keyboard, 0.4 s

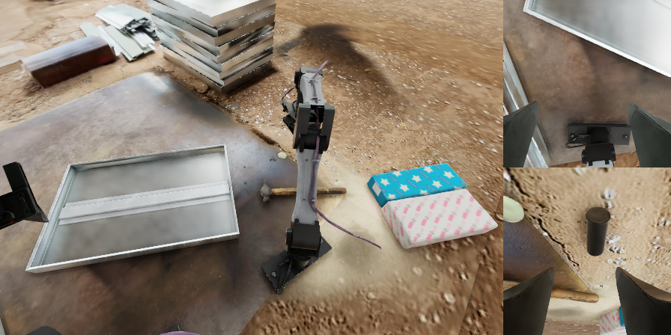R 212 643 666, 4 100 -8, 89 0 45, 61. L -432 398 182, -26 88 39, 84 1 54, 87. Camera 714, 0 78 63, 100 0 0

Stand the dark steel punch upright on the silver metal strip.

R> d5 f19 w3 k2 e1 l4 x22
